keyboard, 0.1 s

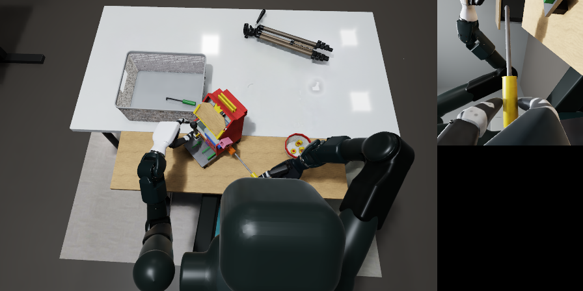R 126 968 274, -96 18 -20, 17 98 8, 17, tips -31 63 213, -23 97 207, -28 67 143, -46 80 131, -69 90 130. L -120 950 477, 66 52 54, -35 -42 84, 31, tips 7 68 219, 1 119 214, 16 73 152, 34 84 140, 58 94 142. Camera 1137, -1 92 39, 100 1 0

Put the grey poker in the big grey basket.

R> d1 r3 w2 k1 e2 j2 x17 L> d6 r6 s9 i2 e1 j1 z7
